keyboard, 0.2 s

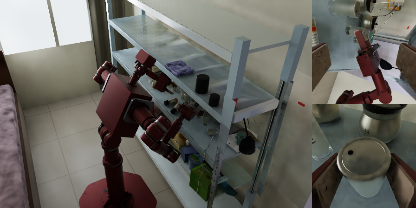R 312 1178 1642, 51 53 67, 79 1 -61, 41. L 132 1086 1780, 80 36 -48, 37 -93 -8, 63. Base. Camera 1245, 0 56 83, 100 0 0

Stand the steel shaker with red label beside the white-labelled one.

R> a2 r1 w2 i1 x10 L> x2
